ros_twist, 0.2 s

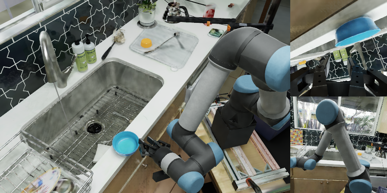R 479 86 85, 32 -89 -32, 92 22 31, 34. Camera 635 671 974, -17 -67 -72, -97 25 0

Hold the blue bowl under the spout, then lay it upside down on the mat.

twist: {linear: {x: 0.007, y: -0.023, z: -0.017}, angular: {x: 0.00, y: 0.00, z: 0.00}}
gripper: {position: 0.034}
